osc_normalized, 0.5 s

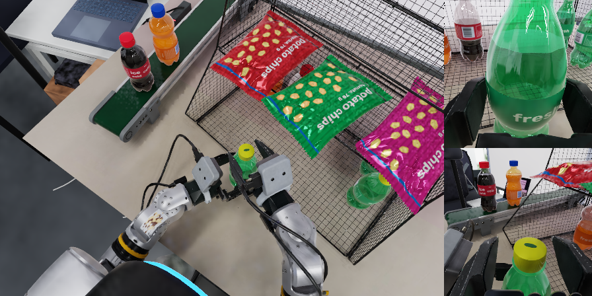R 321 75 190, 47 88 -6, 88 -47 0, 52. L 323 73 104, 89 -45 -6, -45 -89 2, 61. Camera 103 -24 684, 36 25 -90, 57 -82 0

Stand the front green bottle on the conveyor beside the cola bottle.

[-0.090, -0.164, 0.006, -0.003, 0.004, -0.004, -0.30, 0.002, 0.002, -0.002, 0.002, 0.007, 0.006, 0.51]
